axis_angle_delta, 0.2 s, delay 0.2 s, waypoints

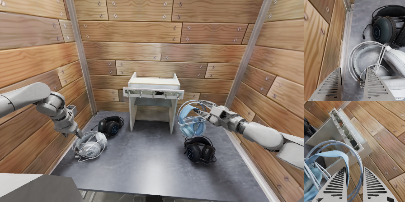R 369 -241 327, 89 42 -15, 36 -49 79, 48. L 311 498 121, 36 19 -92, 4 -98 -19, 73. Base. Camera -240 27 685, 88 0 -48, 1 -100 2

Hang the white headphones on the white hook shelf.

right position: 0.1 0.0 -0.1; rotation: -1.00 -0.02 0.05 0.2; gripper: 0.4
left position: 0.2 0.8 -0.6; rotation: -0.27 0.20 0.94 1.0; gripper: 7.4
base: 0.0 0.0 -0.1
